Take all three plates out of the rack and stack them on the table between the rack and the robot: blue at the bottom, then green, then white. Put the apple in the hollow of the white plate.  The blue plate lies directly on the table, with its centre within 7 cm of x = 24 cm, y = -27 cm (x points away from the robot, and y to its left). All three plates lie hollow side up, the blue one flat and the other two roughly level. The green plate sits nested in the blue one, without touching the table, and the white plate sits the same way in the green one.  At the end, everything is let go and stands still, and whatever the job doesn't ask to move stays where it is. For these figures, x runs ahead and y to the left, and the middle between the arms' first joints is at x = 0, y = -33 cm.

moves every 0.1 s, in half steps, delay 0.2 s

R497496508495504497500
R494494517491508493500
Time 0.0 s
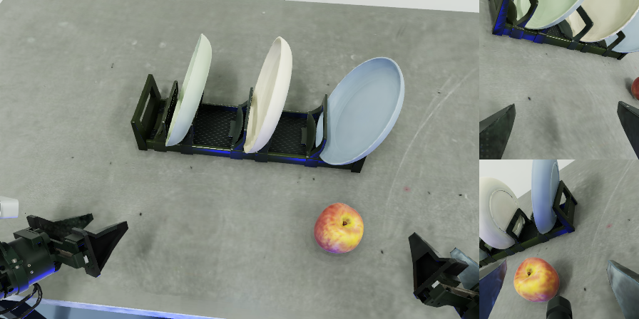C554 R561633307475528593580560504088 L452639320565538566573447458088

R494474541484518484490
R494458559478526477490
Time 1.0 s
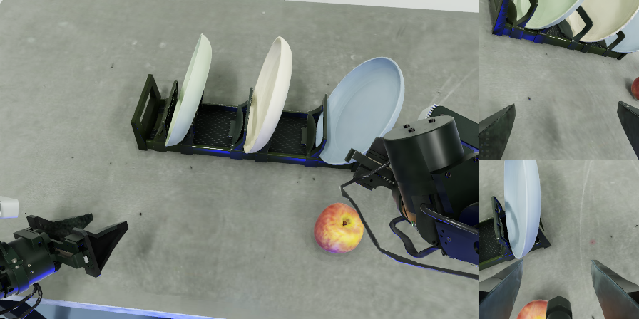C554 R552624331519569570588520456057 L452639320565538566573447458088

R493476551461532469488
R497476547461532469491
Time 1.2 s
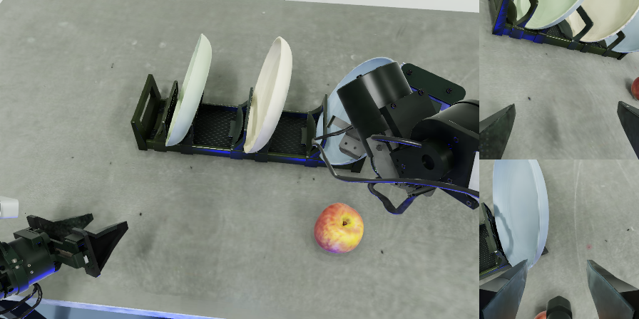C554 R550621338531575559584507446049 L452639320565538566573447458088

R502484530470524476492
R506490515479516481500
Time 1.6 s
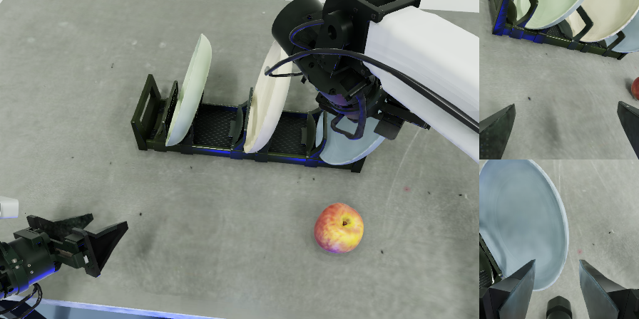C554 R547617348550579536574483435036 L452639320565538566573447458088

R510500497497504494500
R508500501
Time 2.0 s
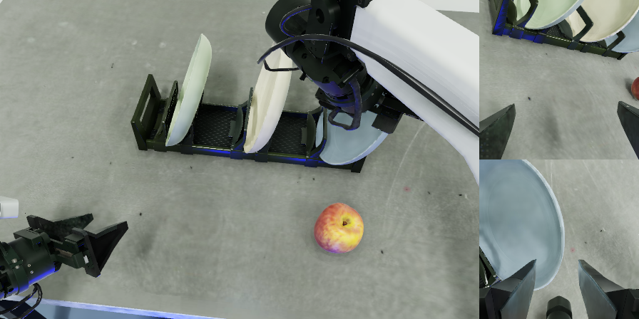C554 R548616348553579532572479434036 L452639320565538566573447458088

R506500501
R504498499
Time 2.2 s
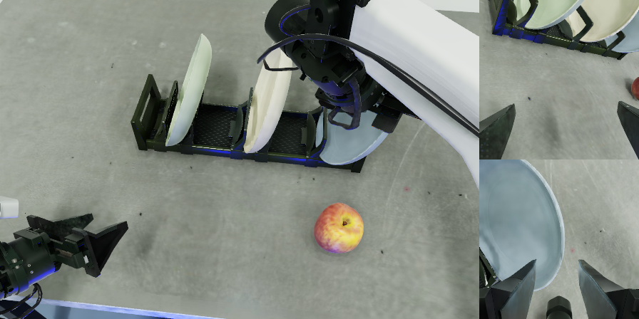C554 R548616348553578532571479433036 L452639320565538566573447458088

hold
hold
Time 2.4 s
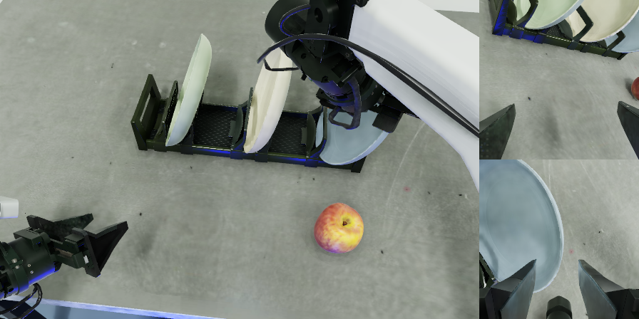C554 R548616348554578532571478433036 L452639320565538566573447458088

hold
hold
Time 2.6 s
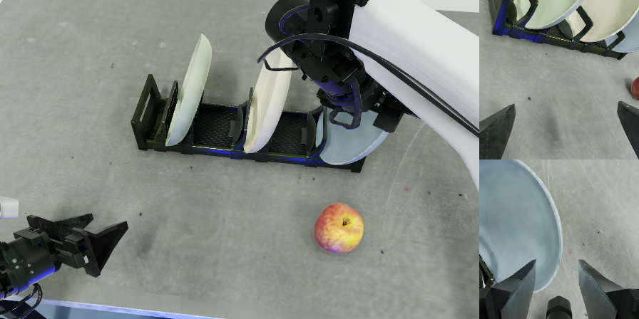C554 R548616348554578532571478433036 L452639320565538566573447458088

R511514504
R520526509500500502500
R530540514501500504490
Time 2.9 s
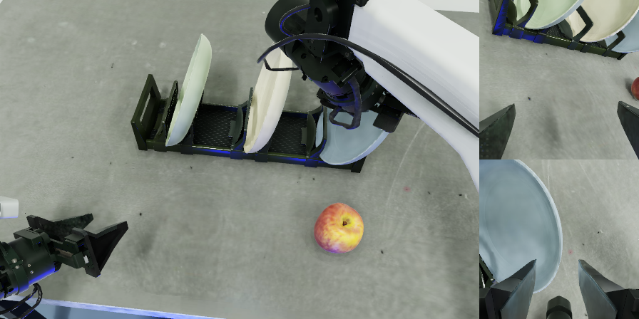C554 R548617348555578532571478433036 L452639320565538566573447458088

R533544517501498504490
R522536515501498504491
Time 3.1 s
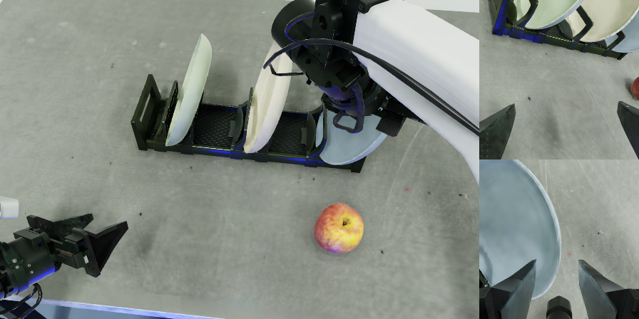C554 R551620349555578531570477432033 L452639320565538566573447458088

R510526513
R501512506501496504476
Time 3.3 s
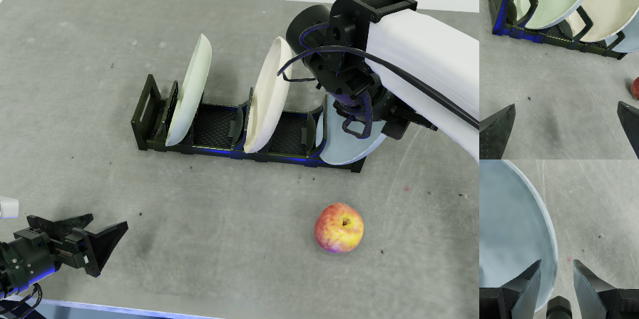C554 R555624350555578530569478432026 L452639320565538566573447458088

R498506500499498504478
R496502499499498504491
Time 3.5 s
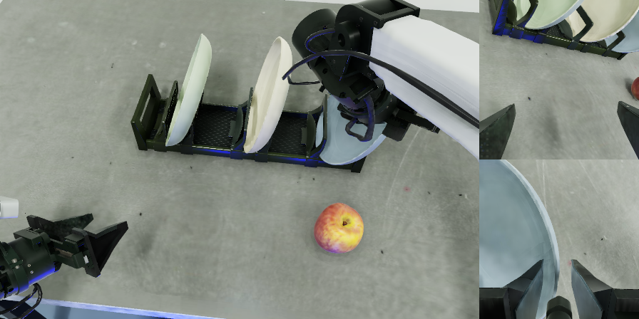C554 R556626351555578531570478432016 L452639320565538566573447458088

R497502496498498502494
R497502496498498502494
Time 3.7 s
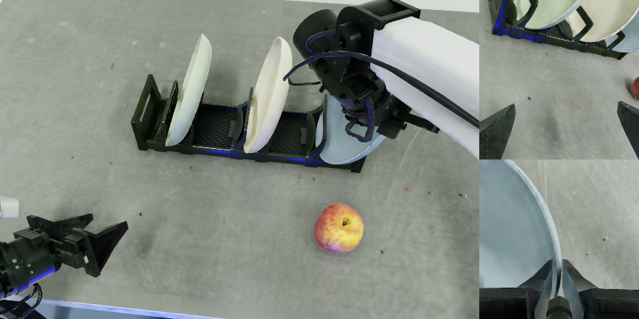C554 R556626351554578531570478432007 L452639320565538566573447458088

R497502496498498502494
hold
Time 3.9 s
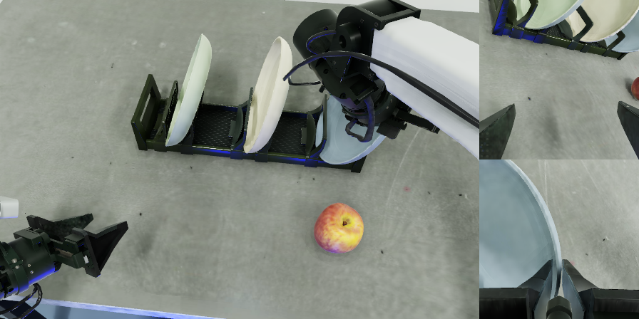C554 R556626351554578531570478432007 L452639320565538566573447458088

hold
hold
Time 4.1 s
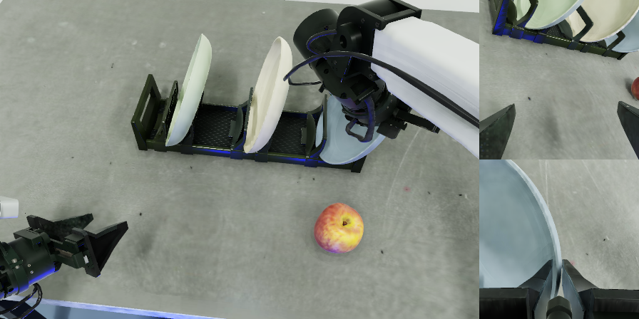C554 R556626351554578532571479433007 L452639320565538566573447458088

hold
R503492495 L508490515498506502495
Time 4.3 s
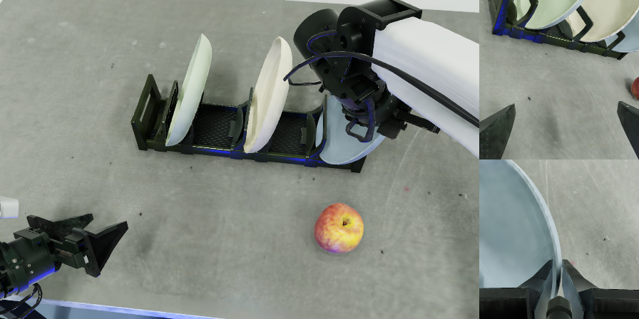C554 R556626351554578532571479433007 L452639320565538566573447458088

R507482493 L514480528497510507495
R518452485 L534446564500524512483
R529426480 L549424590501534518486
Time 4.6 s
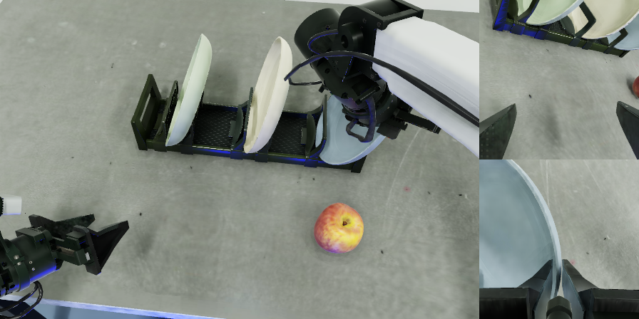C554 R556626351553579531571479433007 L452639321566541564574446459085

R541396462 L558416609499542520477
R545382445 L560420606495544523484
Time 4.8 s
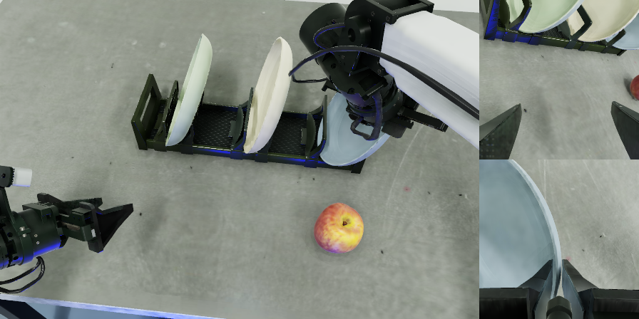C554 R557622349552580530572479434007 L455634328568545557573448455074

R513416419505500507495 L557432597489544524477
R482456404505498520495 L553438587487542524485
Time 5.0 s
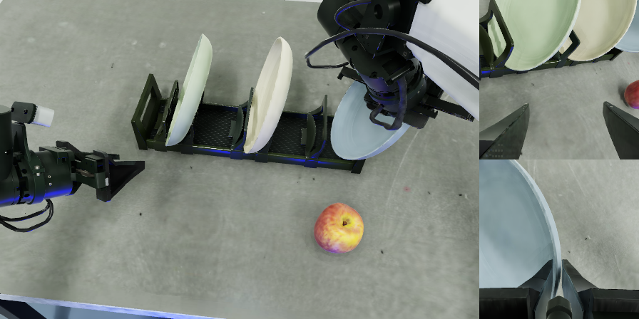C554 R560613345552580530571479433006 L461624340572550549570453446059

R447506397505498532495 L539462557488534518487
R431530401505500536495 L527480532490524514494
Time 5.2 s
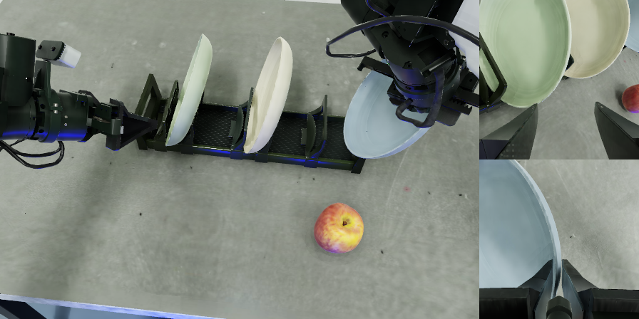C554 R561605336549581531573482433006 L467617351573557538566457438045

R422540408508500539495 L513496508493514507500
R419540413510502541495 L506502499496506503500
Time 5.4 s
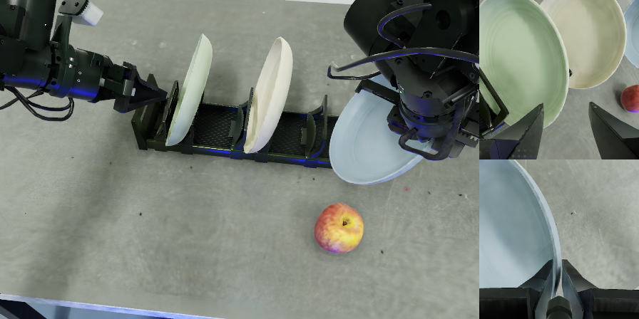C554 R556607325540586531575489435006 L470612357573562530562459433037

R410548424511502545495 L501504496
R404556435511502547495 L502504498
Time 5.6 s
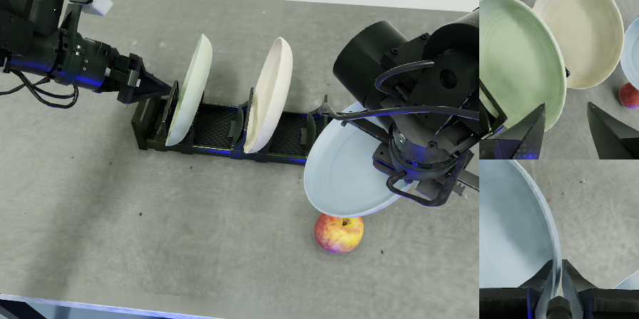C554 R549611315529590532577499436006 L471612358573564526560459432036

R392566455511502549495 L502504498
R385572472509502551495 L502504498
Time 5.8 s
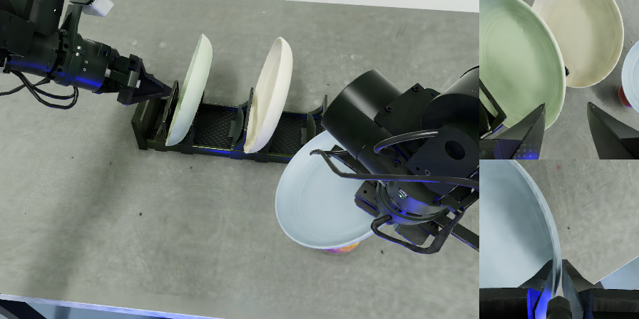C554 R541617306516593533577509436006 L471612358573564526560459432036

R378580495509502551495
R374582512512502553495
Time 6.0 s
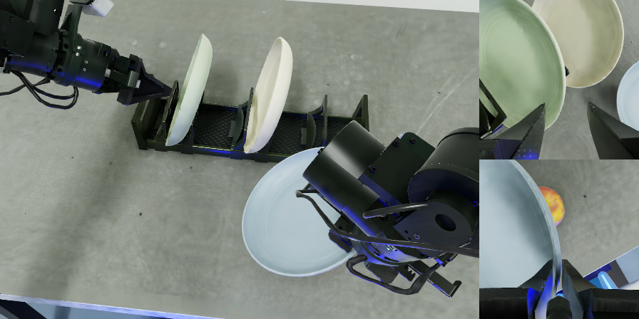C554 R531625301503594534575520437006 L471612358573564526560459432036

R376576524511502551495
R377572528511500549495
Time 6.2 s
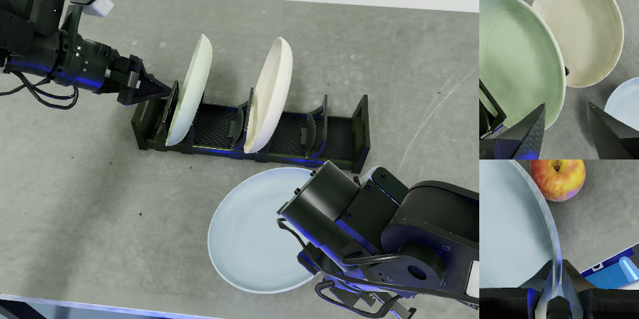C554 R521634299490593534571531437006 L471612358573564525560459432036

R403546526512500539495
R428526523511500531495
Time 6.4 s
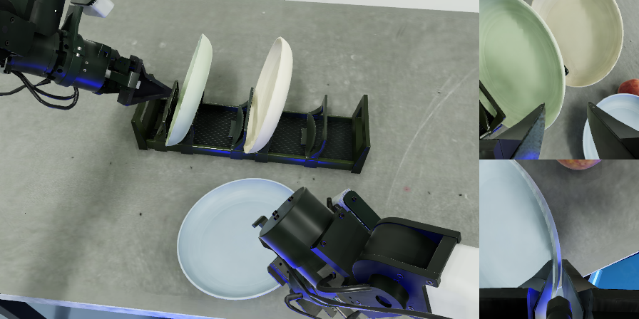C554 R511643300477591535566541437006 L471612358573564525560458432036

R458500518509502519495
R478492513508502511495
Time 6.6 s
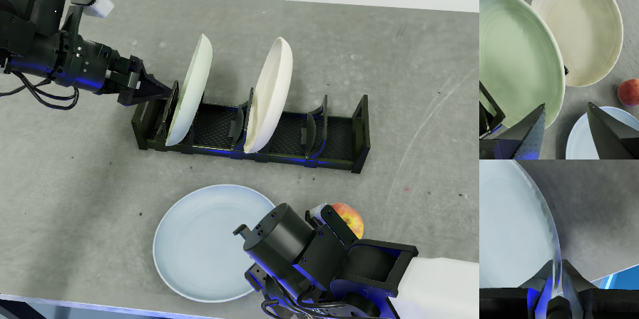C554 R504649301468588536562548438006 L472612358573564525560458432036

R487490510505502505495
R489490510505502505495
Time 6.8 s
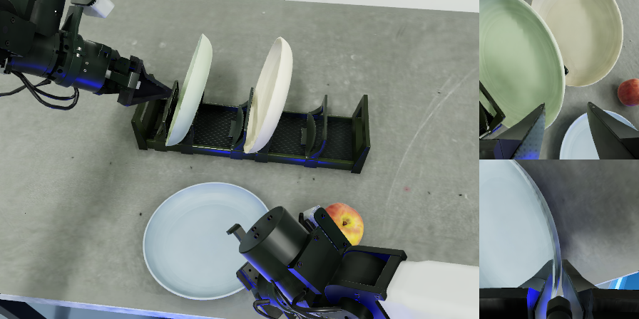C554 R501650302465586537560551438006 L472612358573564525560458432036

R491490507505500503495
R491490509505500503495
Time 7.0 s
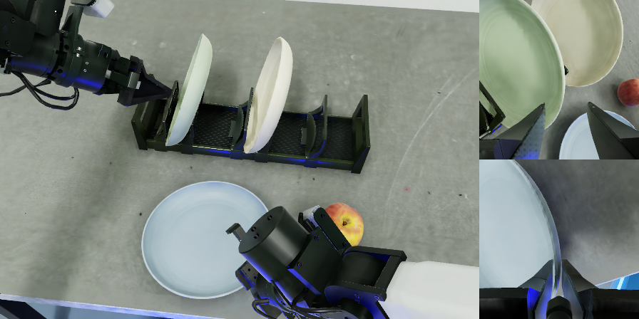C554 R501650302464586537559552438006 L472612358573564525560458432036

R493492507
R495492507
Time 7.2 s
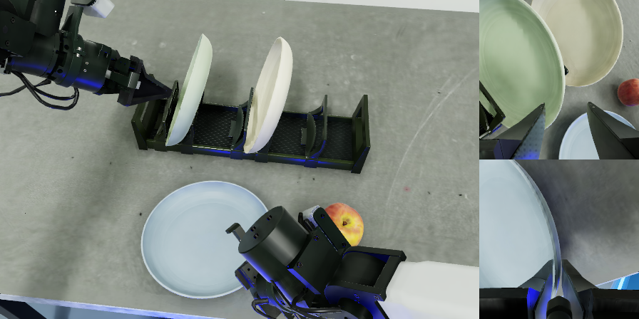C554 R501650302464585538559552438006 L472612358573564525560458432036

R497494505
R497496505
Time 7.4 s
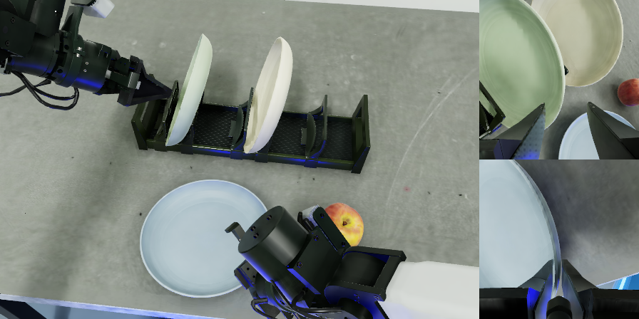C554 R500650302463585538559553439006 L472612358573564525560458432036

hold
hold
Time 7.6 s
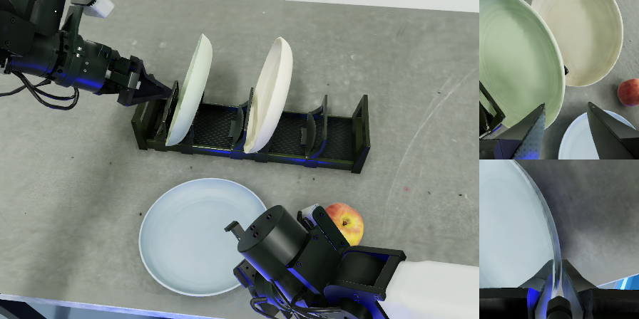C554 R500649303463585538559553439006 L472612358573564525560458432036

hold
hold
